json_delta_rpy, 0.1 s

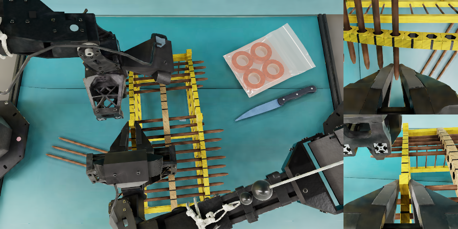R -4 84 190, 94 12 -31, 11 -99 -5, 9. L 73 126 170, -1 1 -100, -99 -11 1, 4. Camera -135 6 694, 29 1 -96, 0 -100 -1

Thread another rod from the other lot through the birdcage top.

{"right": {"position": {"x": 0.4, "y": 0.0, "z": 0.4}, "grip": 0.00}, "left": {"position": {"x": 0.4, "y": -1.3, "z": -0.4}, "grip": 0.00}}
